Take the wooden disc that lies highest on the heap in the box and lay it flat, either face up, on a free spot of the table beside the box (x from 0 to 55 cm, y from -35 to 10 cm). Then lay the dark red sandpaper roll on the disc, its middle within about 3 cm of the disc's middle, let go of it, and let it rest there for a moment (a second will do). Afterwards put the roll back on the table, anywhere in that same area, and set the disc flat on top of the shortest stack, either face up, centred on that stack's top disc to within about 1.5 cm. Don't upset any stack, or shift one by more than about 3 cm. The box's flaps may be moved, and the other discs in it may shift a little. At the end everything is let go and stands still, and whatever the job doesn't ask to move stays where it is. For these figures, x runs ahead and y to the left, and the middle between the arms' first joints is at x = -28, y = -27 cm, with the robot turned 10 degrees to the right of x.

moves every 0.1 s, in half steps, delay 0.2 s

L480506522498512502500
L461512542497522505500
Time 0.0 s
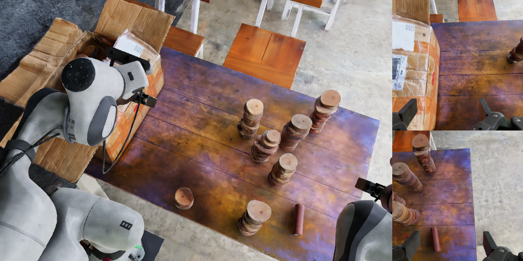C562 R623724322517589543591503458088e545675193 L463721393518588544591502459088e419675249

L460510545497522505500
L453510560497526505500
L449506571498532509500
L449504575498534509500
L447506582496538509500
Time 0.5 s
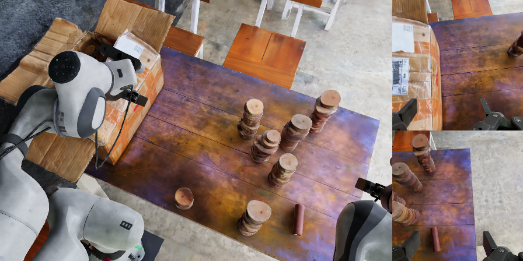C562 R623724322517589543591503458088e545675193 L457724398521589540586502449088e417672253

L444508586496538511500
L446508586496538511500
L442508589496538511500
L440510589496538513500
L441508583496536513500
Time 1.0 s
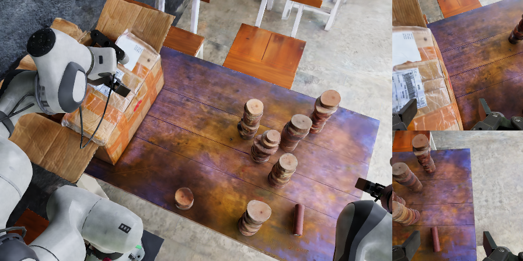C562 R623724322517589543591503458088e545675193 L446727409527591533573504431088e414663267

L438510581494538513500
L436510580494540513500
L439508575494538511500
L440506577492538512500
L440506579492538510500
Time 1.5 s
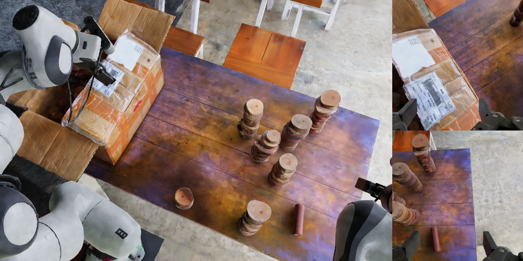C562 R623724322517589543591503458088e545675193 L435731423528592526555506417088e412656285

L448504575493538507500
L446504580494538509500
L444506580494538509500
L446504578494536509500
L444506576492534510500
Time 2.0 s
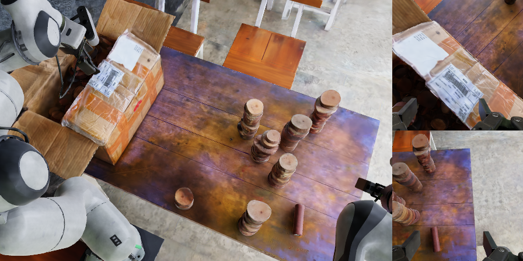C562 R623724322517589543591503458088e545675193 L423734435529594517534506406088e415652304

L457496561494526511500
L453492562495526517500
L468490553498522519500
L462500554495524517500
L447512561495530517500
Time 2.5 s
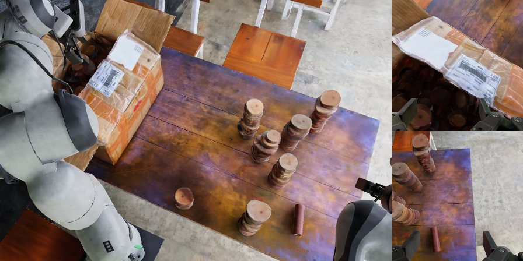C562 R623724322517589543591503458088e545675193 L415736445531595509517504401088e434650326

L439514565494534511500
L437514563493532507500
L449510553495526505500
L462504546497522505500
L474500542498520502500
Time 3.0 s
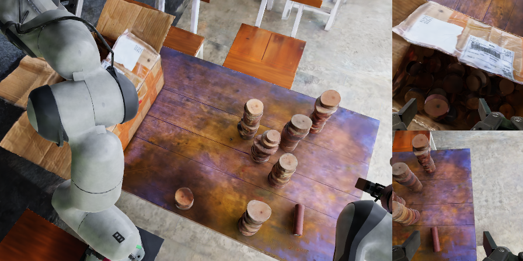C562 R623724322517589543591503458088e545675193 L406739454524597502499503400088e448659347

L481496538498518500500
L482494534498516500500
L483496530498514498500
L485496527500512498500
L487498525500512498500
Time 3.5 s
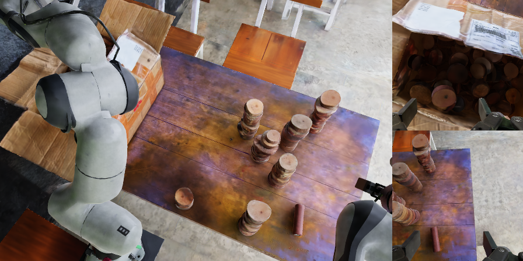C562 R623724322517589543591503458088e545675193 L400740460521598498489500401088e447665357

L489498525500512498500
L490498524500512498500
L494496520500508498500
L497496515502506498500
L500494512501506496500
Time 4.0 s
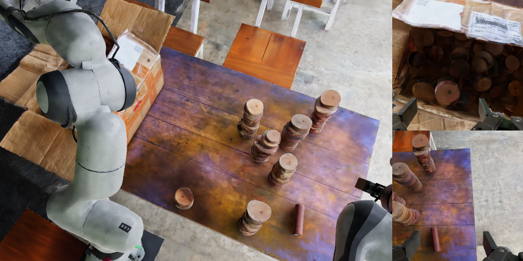C562 R623724322517589543591503458088e545675193 L398741462519598496484499401088e445669361

L504492509501504496500
L502492510501504496500
L502492508
L502496508
L499498506
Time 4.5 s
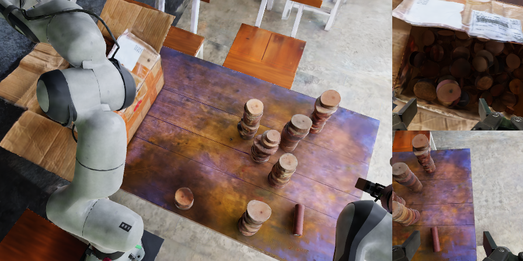C562 R623724322517589543591503458088e545675193 L397741463520598496483499402088e445670362

hold
hold
hold
hold
hold
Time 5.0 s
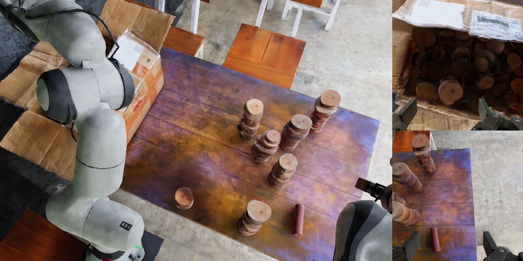C562 R623724322517589543591503458088e545675193 L397740464520598496481500402088e444671364

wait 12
L496520499505498493500
L489542498508496486500
L484570499512494477500
L478592502517492472500
L478588504516494477500
L480584504514494479500
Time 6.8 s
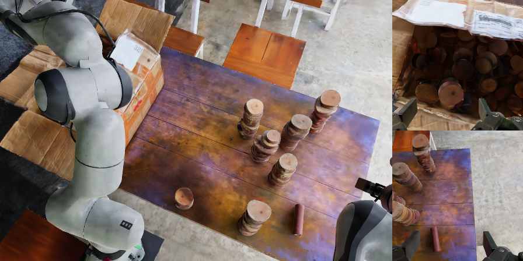C562 R623724322517589543591503458088e545675193 L396745464528596499483504401088e442671364

L485574507513494481500
L489568508513494483500
L487562509512496487500
L489550508509498492500
L491544508507498495500
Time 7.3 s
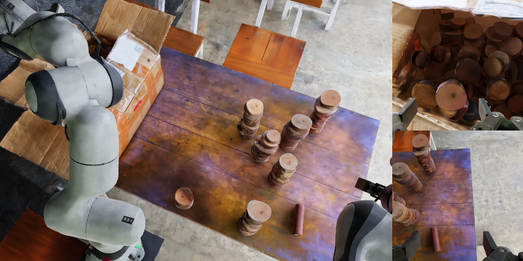C562 R623724322517589543591503458088e545675193 L393757464542590508489514402088e436673365

L494538509505498495500
L494538509505498495500
L491538508506498497500
L491538506506498497500e482504501
L491538506506498497500e482504501
